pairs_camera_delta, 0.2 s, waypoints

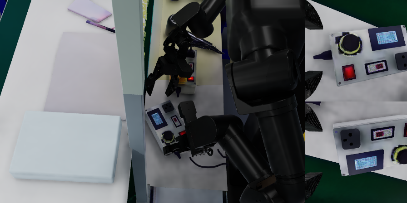R 22 -31 1499, -30 78 54, -89 -2 -46, 75. L 91 174 1365, -23 29 93, 95 -15 28, 75. Camera 1347, 0 -52 -85

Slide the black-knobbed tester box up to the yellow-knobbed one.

R: position x=-9 y=+4 z=-1 rotation rx=+1.6 ry=-2.4 rz=-3.3 grip=+1 | L: position x=+9 y=+0 z=+2 rotation rx=-0.1 ry=-0.5 rz=-4.3 grip=+1
